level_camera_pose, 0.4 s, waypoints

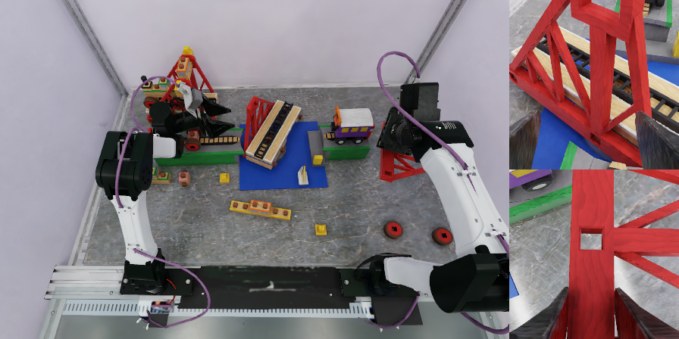R 337 628 428, 22 74 63, 94 1 -35, 28. L -104 684 575, 97 -9 24, 25 0 -97, 60. Camera 850, -3 87 49, 100 3 0
R584657357522574563594501465028 L474671394597491524525500403060

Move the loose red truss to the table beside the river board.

R586694356560552561571499430014 L474671394597491525525501403060
